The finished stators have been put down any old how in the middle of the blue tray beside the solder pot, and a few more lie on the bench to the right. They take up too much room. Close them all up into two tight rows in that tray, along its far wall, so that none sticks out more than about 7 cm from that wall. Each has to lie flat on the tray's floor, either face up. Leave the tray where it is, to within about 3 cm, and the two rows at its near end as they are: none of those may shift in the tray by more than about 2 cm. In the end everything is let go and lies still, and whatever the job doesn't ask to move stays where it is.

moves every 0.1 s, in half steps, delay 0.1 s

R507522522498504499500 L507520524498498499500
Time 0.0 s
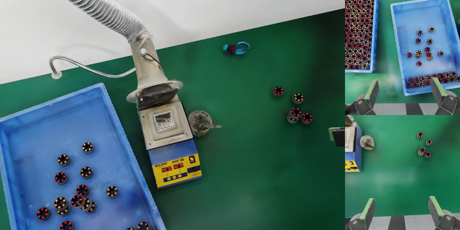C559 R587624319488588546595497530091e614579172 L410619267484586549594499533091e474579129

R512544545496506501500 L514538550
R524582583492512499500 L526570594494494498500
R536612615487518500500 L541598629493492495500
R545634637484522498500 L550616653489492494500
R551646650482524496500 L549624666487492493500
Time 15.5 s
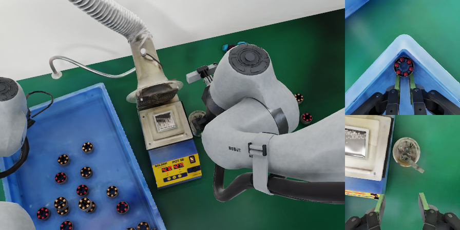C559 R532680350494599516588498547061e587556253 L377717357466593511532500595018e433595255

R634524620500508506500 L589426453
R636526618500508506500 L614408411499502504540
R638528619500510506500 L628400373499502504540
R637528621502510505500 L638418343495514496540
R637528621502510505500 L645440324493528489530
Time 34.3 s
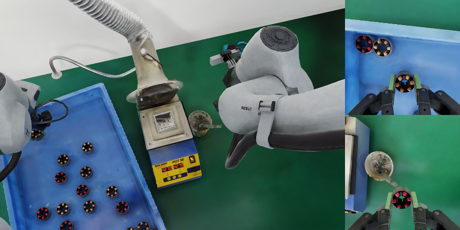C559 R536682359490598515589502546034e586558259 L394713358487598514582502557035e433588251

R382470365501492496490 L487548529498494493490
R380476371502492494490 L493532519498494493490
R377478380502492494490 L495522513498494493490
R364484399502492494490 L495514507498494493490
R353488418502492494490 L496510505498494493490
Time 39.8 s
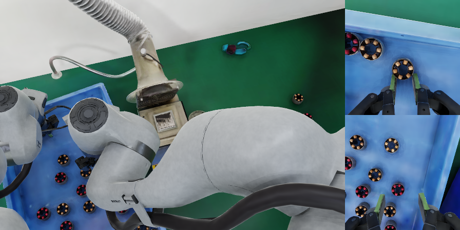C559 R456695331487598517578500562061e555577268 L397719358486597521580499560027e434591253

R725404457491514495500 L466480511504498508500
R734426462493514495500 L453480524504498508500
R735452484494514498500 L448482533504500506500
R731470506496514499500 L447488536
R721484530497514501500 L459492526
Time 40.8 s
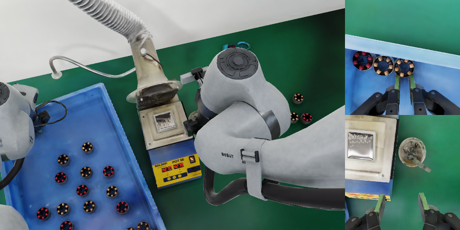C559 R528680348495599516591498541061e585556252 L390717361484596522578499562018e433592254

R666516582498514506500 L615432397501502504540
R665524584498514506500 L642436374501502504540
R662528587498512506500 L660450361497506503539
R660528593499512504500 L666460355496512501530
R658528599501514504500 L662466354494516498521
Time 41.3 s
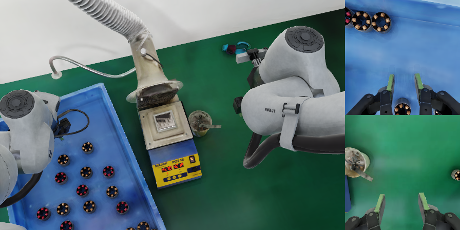C559 R565684367497599517596498529061e591558260 L415712348485597520581500559049e444579246

R657528602501514504500 L657468356494518498511
R656530604501514504500 L649468360494520498500
R658530605499514504500 L649468366495520496500
R650540604498512506500 L636468379497518497500
R640548601498512506500 L621470392497516497500
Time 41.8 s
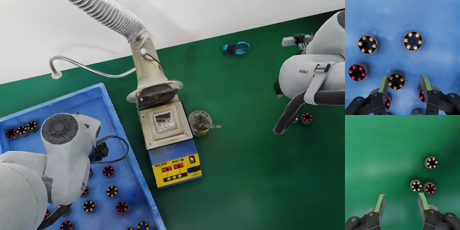C559 R594688383500598518598497518061e594564271 L442712329490598515587501549061e452570237

R600578584495510507500 L587480410501512498500
R563604569495510507500 L558492425503508499500
R524612547495506507500 L532508439
R501608534497502508500 L518522449
R492594523500500506500 L511530457506500500500
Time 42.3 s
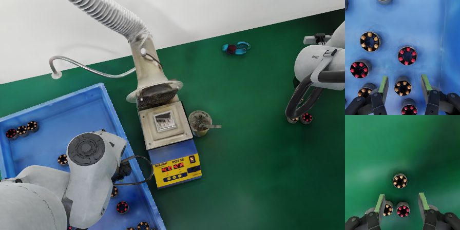C559 R613705396502599516600497509061e598576288 L457714316493599513590501544061e457566232

R491580514502498507500 L508536467506500502500
R493564508504498508500 L503522480506500502500
R494556504504498508500 L501506492506500502500
R494530506503498510500 L499492497506500500500
R493508508503498510500 L498486499506500500500
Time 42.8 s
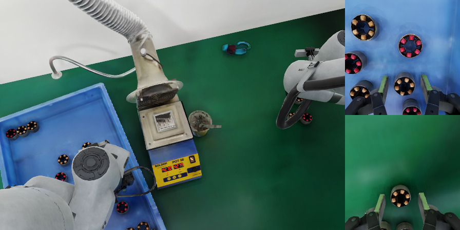C559 R612718397502599516600496509061e597584295 L458719313493599512590501544061e457568234

R492494510503498510500 L498484499506500500500
R491488507503498510500 L498484499506500502500
R490492503501498509500 L498484499506500502500
R490494499501498509500 L498484499506500502500
R491496497499498508500 L498484499506500500500
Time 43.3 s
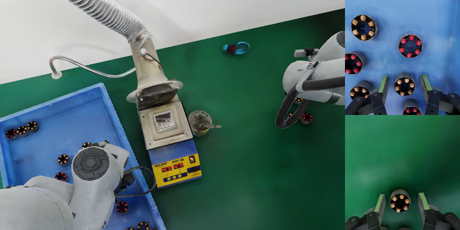C559 R613719399502599517600496509061e597585296 L458719313493599512590501544060e457568234

R491496497499498508500 L501484498506502500500
R491496497499498508500 L501486496
R491496497499498508500 L499486496
R491496495499498508500 L500486494
R493496495500498506500 L500488494
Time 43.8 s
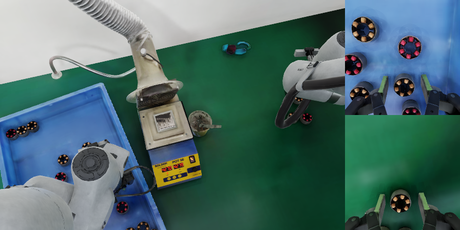C559 R612718399501598517600497509061e598585296 L458719313493599513590501544060e457568234

R496496494 L500488494
R496496494 L500488494
R496496494 L500488494
R496496494 L500488494
R498496495 L499488491
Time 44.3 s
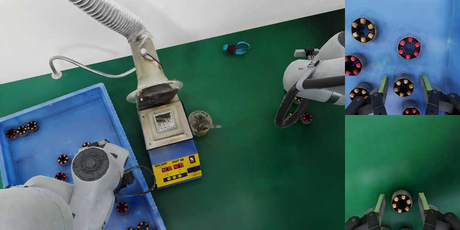C559 R612719399500598517600498509061e598585296 L458719314493599514590500543060e457567234

R498496495 L499488491
R498496495 L499490491
R498494495 L501492492
R498494495 L500494494
R499494496 L500494494
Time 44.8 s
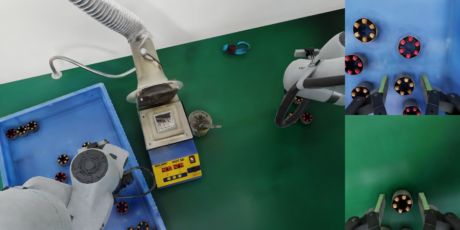C559 R612719399499598517600499510061e598585296 L458718313493599515590500543060e457567233

R499494496 L500494494
R499494496 L500494494
R499494496 L500494494
R499494496 L500494494
R499494496 L499494496
R499494496 L501496496
R498496495
R498498493499500502460 L503500499499498502460
R498498493499500502460 L502500501499500502460
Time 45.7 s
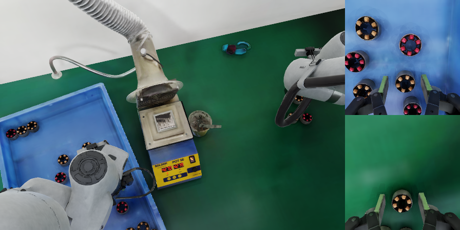C559 R612718399499598518600499510060e599585296 L458717313493599515590500543059e457566232

R500500494499500502460 L502502501500500500460
R500500494498500499460 L500502500500500500460
R500500494498500499463 L499502502500500500462
R498502493498500499467 L499502502500500500466
R500502494498500499467 L499502502500500500466
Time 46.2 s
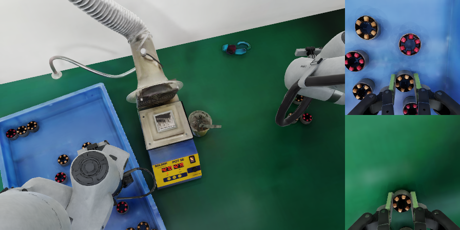C559 R611718399498598518600500510033e599584295 L458717313492599515590500543034e457566232

R499502496500500500467 L499502502500500500466
R499502496
R499502496
R499502496
R499502496
R499470496 L499474502
R499440496 L499446502
R491388484498496499490 L482430515
R485346471499494497490 L465424526
R456342444499488497490 L430444554496496501490
R429356420499484496490 L401468582496492499490
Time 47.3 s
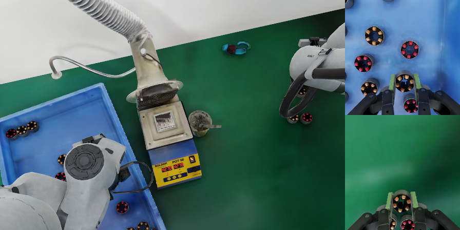C559 R609704399496598518599502511033e599578289 L455709316492598517590500544034e456564228

R391402395498482493490 L378490610494490498490
R363440383498482493490 L370510626494490498490
R347466380498484493490 L368524638492490497490
R342476382498486493490 L372534646493490495490
R346474390502486494490 L376536651493490495490
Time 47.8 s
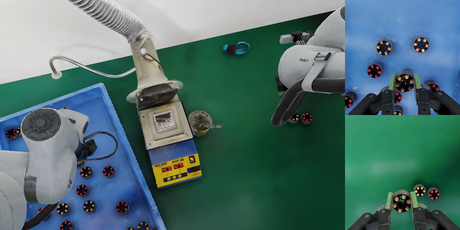C559 R586688382494599515597502524033e594564272 L431704333489598517586501551034e449567233

R350470398504488495490 L376536653494490494490
R352466403506488496490 L381536649496490494490
R353466405508488496490 L387536645496490492490
R350466409508488496490 L415554619496494492490
R350466409508488496490 L441570596495498490490
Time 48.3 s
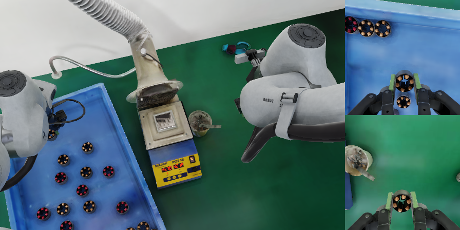C559 R554684362493599513593502536033e589558259 L406705355486598515581503558034e441581247

R351470407508488496490 L471578568495500490490
R352474403507488498490 L491576550497502490490
R356476398507488498490 L501566534497502490490
R356478398507488498490 L506554525497502490490
R349482412505488498490 L508538520497502490490
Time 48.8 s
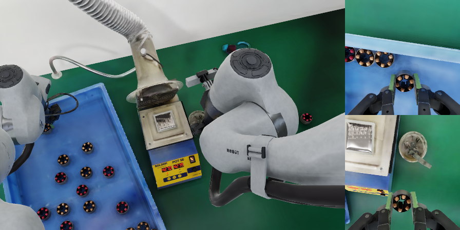C559 R521680339491599513588502548033e586556250 L398715364485598514580504559034e437594256

R339486426505488498490 L507528515500502489490
R330492440505488498490 L509520512500502489490
R322498452503488497490 L509518510498502489490
R317526458503488497490 L509516510497502490490
R314554462501488498490 L510518508497502490490
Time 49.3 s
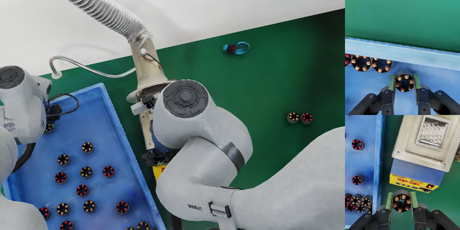C559 R492677322489598514581501558033e579557249 L398716365485598515580503559034e437596257

R324592469501488498490 L511520506497502490490
R332620476501488498490 L511520504497502490490
R360642493501492498490 L511520504497502490490
R382654505502496501490 L511520506497502490490
R416652517 L511520506497502490490
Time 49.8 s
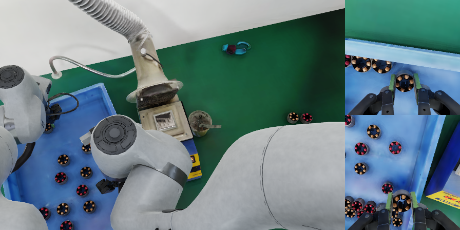C559 R467694312490599511575501566033e564567260 L398716365485598515580503559034e436596257

R438644525506502502490 L511520506497502490490
R456612527506504502490 L511520504497502490490
R465584526508504503490 L511520504497502490490
R470560523508504503490 L509518505499502491490
R473546522508504503490 L509514505498502493490
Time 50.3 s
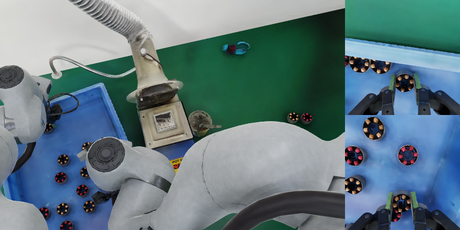C559 R463713312490599510575501566033e553577268 L398717366486598514580502559034e436597257

R476534519508504501490 L508514503498502493490
R478524520508504501490 L508514503498502493490
R479518518508504501490 L508514503498502493490
R479516518508504503490 L508514503498502493490
R481514517508504503490 L508514503498502493490
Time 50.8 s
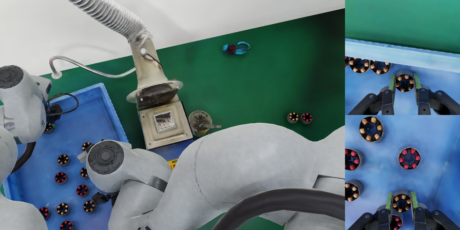C559 R462716313490599510575501566033e551580269 L398717366487598515581502559034e436597257

R483516517508504503490 L508514503498502493490
R483516517508502501490 L508514503498502495490
R484516516508502501490 L506514502
R484516516508504501490 L506514500
R484516516508504503490 L506514500
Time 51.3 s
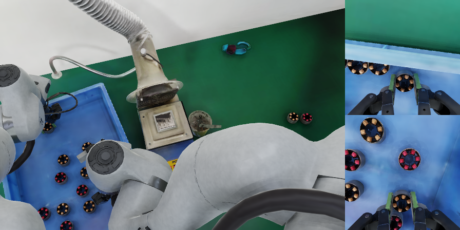C559 R462716313489599510575501566033e551580269 L399717366489598514581501558034e435597257

R484516516508504503490 L506514500
R484516516508504503490 L504514499
R484516516506504500490 L504514499
R485516514506504500490 L505514498
R485516514506502500490 L505514498
R485516514506502500490 L505514498
R485516514506502500490 L505514498
R485516514506502500490 L505514498
R485516514506502500490 L505514498
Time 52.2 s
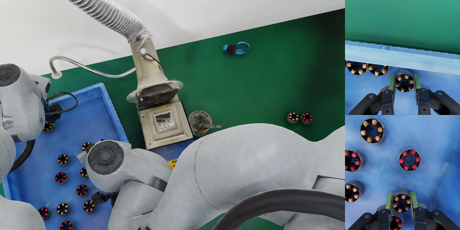C559 R462716313489599510575501566033e551580269 L399717366489598514581501558034e435598257

R486516514506504502490 L505514498
R488512511 L505514498
R500500500500500500490 L500500500
R500500500
hold
